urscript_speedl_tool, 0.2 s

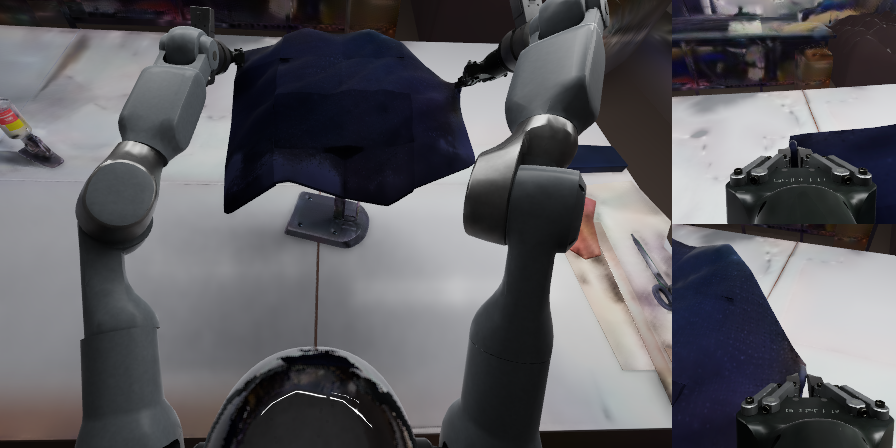R 307 479 752, -19 77 61, 95 1 30, 10. L -235 527 922, 10 48 87, 99 -1 -11, 10. Camera 972, 3 81 59, 100 -4 0

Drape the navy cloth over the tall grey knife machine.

speedl(in_tool([-0.001, 0.000, 0.001, 0.03, -0.01, 0.01]), a=5) # right
rq_move(255) # right
speedl(in_tool([-0.013, 0.004, 0.003, 0.00, 0.00, 0.00]), a=5) # left
rq_move(255) # left
